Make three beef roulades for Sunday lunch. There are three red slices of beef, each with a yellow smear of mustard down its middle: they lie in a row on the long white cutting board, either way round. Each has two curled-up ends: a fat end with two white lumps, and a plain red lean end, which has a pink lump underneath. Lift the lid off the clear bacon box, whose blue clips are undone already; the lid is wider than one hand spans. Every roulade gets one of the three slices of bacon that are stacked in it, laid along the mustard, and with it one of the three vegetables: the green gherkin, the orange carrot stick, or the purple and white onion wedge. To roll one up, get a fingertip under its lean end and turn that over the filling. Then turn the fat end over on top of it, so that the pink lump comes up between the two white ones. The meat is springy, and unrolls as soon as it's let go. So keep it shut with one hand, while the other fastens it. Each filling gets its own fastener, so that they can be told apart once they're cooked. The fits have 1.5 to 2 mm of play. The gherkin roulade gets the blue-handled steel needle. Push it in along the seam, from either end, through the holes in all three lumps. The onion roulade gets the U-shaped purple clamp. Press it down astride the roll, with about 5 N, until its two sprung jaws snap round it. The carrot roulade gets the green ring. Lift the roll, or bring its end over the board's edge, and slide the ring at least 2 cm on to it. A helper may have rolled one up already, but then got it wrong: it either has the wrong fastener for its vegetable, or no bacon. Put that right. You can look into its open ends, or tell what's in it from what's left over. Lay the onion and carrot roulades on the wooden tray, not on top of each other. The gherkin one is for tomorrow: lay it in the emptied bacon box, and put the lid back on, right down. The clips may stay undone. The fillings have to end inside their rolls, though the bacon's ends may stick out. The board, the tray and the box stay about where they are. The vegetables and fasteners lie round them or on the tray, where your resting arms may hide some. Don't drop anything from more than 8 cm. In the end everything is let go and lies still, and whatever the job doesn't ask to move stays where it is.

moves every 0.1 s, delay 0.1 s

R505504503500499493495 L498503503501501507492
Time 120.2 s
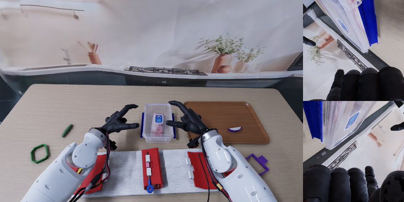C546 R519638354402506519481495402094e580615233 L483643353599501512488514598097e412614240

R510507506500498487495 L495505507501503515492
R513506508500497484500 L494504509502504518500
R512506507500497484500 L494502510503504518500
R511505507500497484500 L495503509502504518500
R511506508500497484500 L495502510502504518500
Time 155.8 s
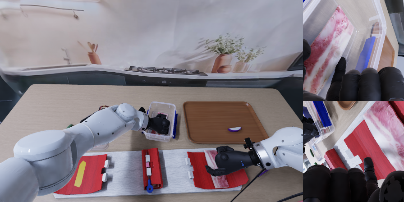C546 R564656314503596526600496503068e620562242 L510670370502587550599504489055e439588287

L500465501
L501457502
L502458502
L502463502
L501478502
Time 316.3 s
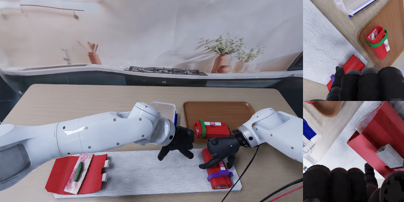C546 R562664321501600490600500506085e608578260 L521643324485599507598514513093e418582286

R500497502
R500498502
R500498502
R500497501
R500497501
R500497502
R500498502
R500498502
R500498502
R500498501
R499497501
R499497501
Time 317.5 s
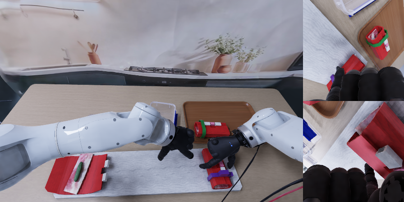C546 R562664321501600490600500506085e608578260 L521643324485599507598514513093e418582286

R500498502
R501498502
R501498502
R500498501
R500497501
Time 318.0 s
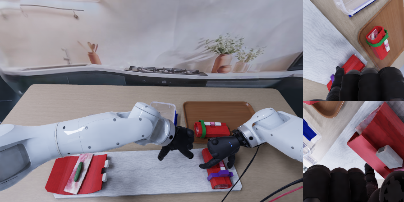C546 R562664321501600490600500506085e608578260 L521643324485599507598514513093e418582286

R500497502501500501491
R501497502501500501491
R501496502501500501481
R501496502501500501481
R501496502501500501481
R501497502501500501484
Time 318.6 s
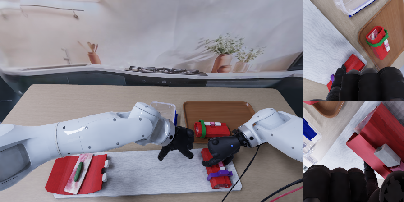C546 R562663321500600491600500506066e608578260 L521643324485599507598514513093e418582286

R501497502501500500491
R500497502501500500491
R500497502501500500491
R500497502
R500489502
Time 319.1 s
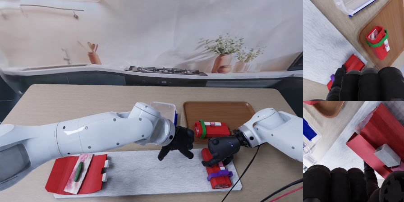C546 R562663321500600491600500506066e608577260 L521643324485599507598514513093e418582286

R500482502
R500477503
R500475504e508483498
R500483505e505487500
R501492503
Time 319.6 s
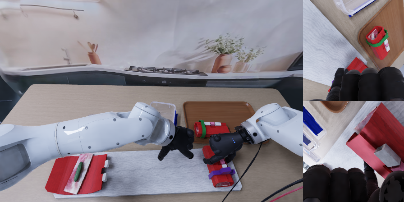C546 R563656321501600491600500505066e610574259 L521643324485599507598514513093e418582286

R500496502
R500496502
R500496502
R500496502
R500496502
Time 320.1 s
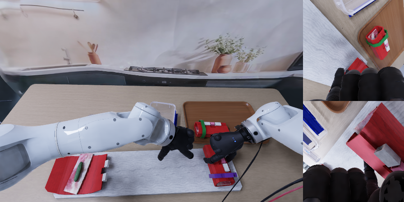C546 R563656321501600491600500505066e611573259 L521643324485599507598514513093e418582286

R500496502
R500496502
R499497502
R499498501
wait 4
R502493507501504501490 L486500500
R504487513501509501490 L473500500
R507484516500512500490 L462501501
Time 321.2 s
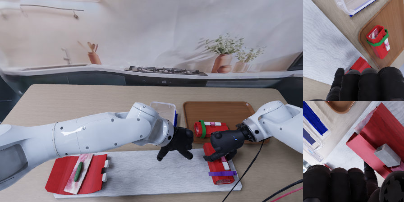C546 R563654323499600492600501502066e611572259 L519643324486599507598513513093e416581285

R506484516500512500490 L460501500
R506486517500512500490 L460501500
R507488518500512500490 L460502501
R508491519500512499490 L460502500
R508493521500513499490 L460502500
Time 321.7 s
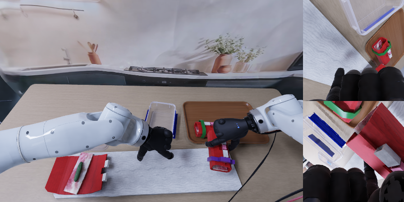C546 R566646333497600492597501478066e613570256 L499643324486599507598513513093e400577278

R508496521500513500490 L460501500
R508498522500512500490 L460501500
R507500522500512500490 L460501499
R505500523500512500490 L460502499
R506501522500512500490 L460502499
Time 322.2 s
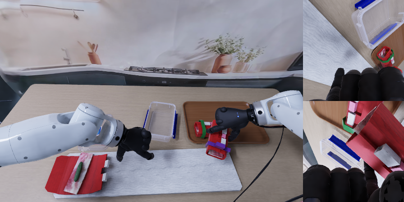C546 R570645343496600493591501458066e612571257 L483642324486599507598513513093e389572270

R506501522500512501490 L460501500
R506501522500512501490 L460501500
R506501522500512500490e496500507 L460501500
R506500522500512500490e496499508 L460501499
R507500522500511499490 L460501500
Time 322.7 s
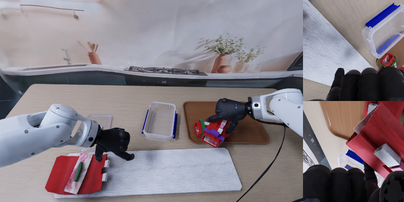C546 R574645354493600494579502439066e610573259 L465642323486599507598513512093e380567261

R506500523500512500490 L460501500500500501500
R505499524500512500490 L459501500
R506499523500512500490 L459501500
R506500523500513500490 L459502500
R505499523501513500490 L459502500
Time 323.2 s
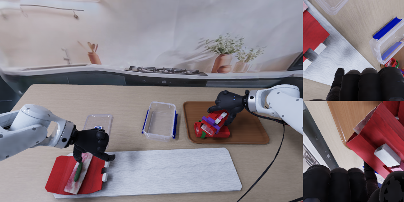C546 R578645365493600495564500423066e607575263 L447642323486599508599513511093e375561252

R504500523501512501490 L459501500
R505500522500512501490 L459501500
R506500523500513500490 L460501500
R505498524500513500490 L460501500
R503498524500512501490 L459501500
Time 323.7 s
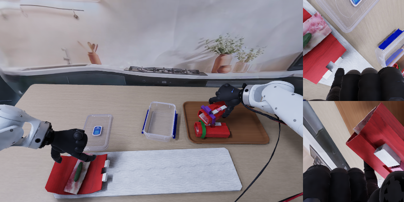C546 R582645376492600497545501411066e603577267 L429642323486599508599513511093e372558245

R503500523501513501490 L459501499
R504501522501513500490 L459501499
R503506517500512500490 L459501499
R502509514500513501490 L459501499
R500514508500513501490 L460501499
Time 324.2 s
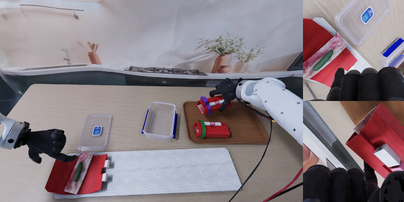C546 R585646386491600499523501403066e597580272 L411642323486599508599513511093e371556241

R499520503500513500490 L460501499
R498525499499512500490 L460504499
R496525498499511501490 L460507498
R497516498500506501490 L475506498
R498514498500504500490 L481510498
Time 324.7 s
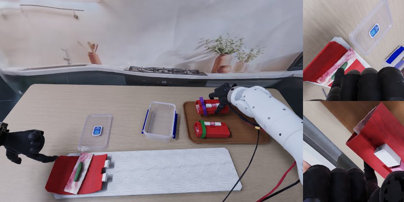C546 R585655388491600501502502400066e592585273 L393643323486599508598513512093e371556241

R499514499500504500490 L482514498
R497516499499503500490 L479516497
R498510499 L487511497
R499507500 L491509498
R499506500 L492509498
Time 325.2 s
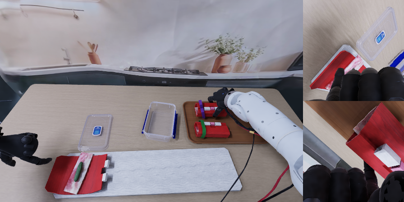C546 R585661387491600502497501400066e590587273 L386648323486599508598513512093e372558243

R499506500 L491510497
R498505500 L492509497
R498505500 L493508497
R498505500 L493507498
R498505500 L493507498
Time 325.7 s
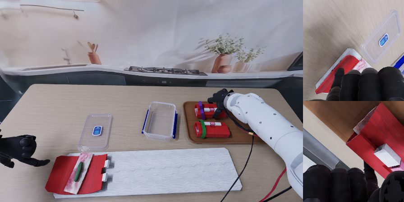C546 R585663387491600502497501400066e589587274 L383651323485599508598514512093e372559245

R499504500 L494507498
R499502500 L497505497
L499502497
R498501500 L499501498
R498501500 L499501498
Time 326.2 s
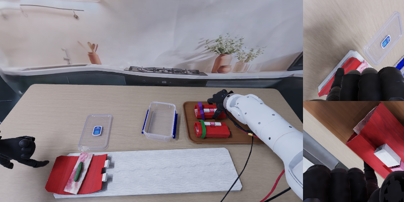C546 R585664387491600501497501400066e588588274 L382653323485599508598514512093e373560246

L499501498
R498501500 L499501498
R498501500 L499501498
L499501498
L499501498
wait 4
R500499500500501500533
R500499500500501500533
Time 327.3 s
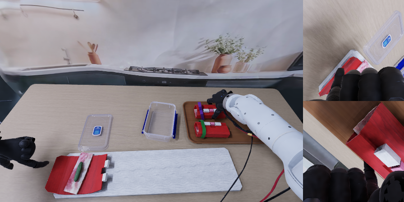C546 R585664387491600502497501400069e588588274 L382653322485599507598514512093e373560246

R500500500500500500520
R502501499
R502488499
R501475499
R497461496500497500500
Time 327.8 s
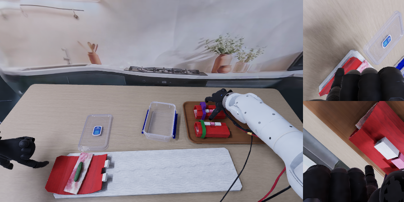C546 R584661387491600501497501400091e590587273 L381653322485599507598514512093e373560246

R493454493500494499500
R487459489501491498500
R484468486501489498500
R478482481500488498500
R476490478500488497500
